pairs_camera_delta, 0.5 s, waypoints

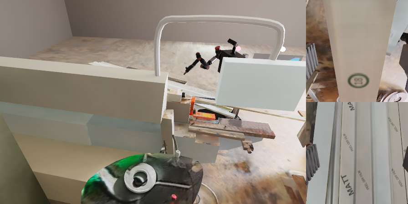R 451 -401 2573, -47 52 71, 57 -44 69, 70. L 819 -8 2100, 12 86 50, 37 -51 78, 69. Camera 1412, 0 -84 -55

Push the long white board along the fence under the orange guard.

R: position x=+0 y=+0 z=+0 grip=+1 | L: position x=+0 y=-11 z=-7 rotation rx=+0.0 ry=+0.0 rz=-0.2 grip=+1
